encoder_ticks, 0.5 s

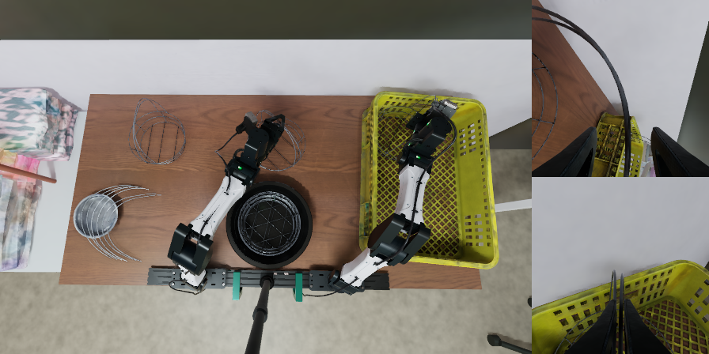R joints -24 120 97 6 5 0, 567 -531 272, 83 -48 -28, -50 -87 3, 7. L joints -29 112 88 3 0 -83, 524 -30 260, 83 -44 -35, 25 -28 93, 44. Camera 149 -1 1102, 22 1 -98, 2 -100 -1
1770,3410,3157,2117,2101,2051,7,1720,3320,3055,2081,2050,1104,44

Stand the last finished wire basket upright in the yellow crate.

1772,3412,3156,2117,2101,2051,44,1720,3322,3059,2080,2051,1105,44
